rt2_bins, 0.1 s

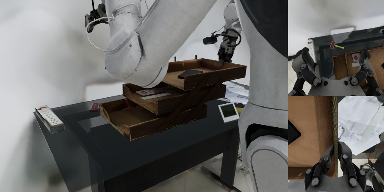R 426 -311 186, 24 -1 -97, -1 -100 1, 9. L 558 244 368, 81 -12 -58, -14 -99 1, 120. Camera -272 606 389, 79 -52 -32, -55 -84 -1

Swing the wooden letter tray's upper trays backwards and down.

0 128 125 124 128 128 128 255 128 128 128 128 128 128 0
